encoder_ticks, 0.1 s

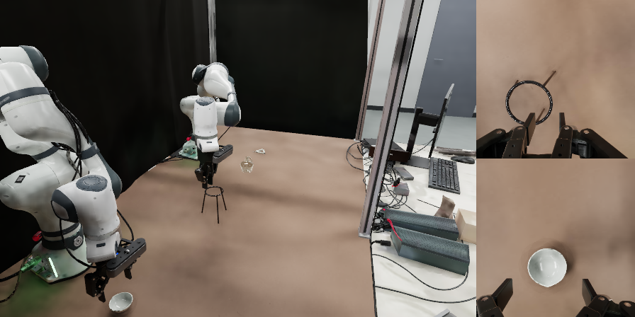R joints -7 -20 -14 -175 -12 155 -3, 281 -618 78, 0 0 -100, -16 -99 0, 88. L joints -39 44 -34 -76 24 111 -65, 342 -115 178, -1 0 -100, -16 -99 0, 36. Camera 826 -1097 767, -31 86 -40, 94 33 0
1970,1822,1884,58,1916,3815,2018,88,1608,2546,1660,1189,2324,3313,1306,36

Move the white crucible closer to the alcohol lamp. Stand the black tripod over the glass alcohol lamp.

1974,1824,1878,52,1915,3821,2012,88,1604,2548,1664,1194,2331,3316,1301,36
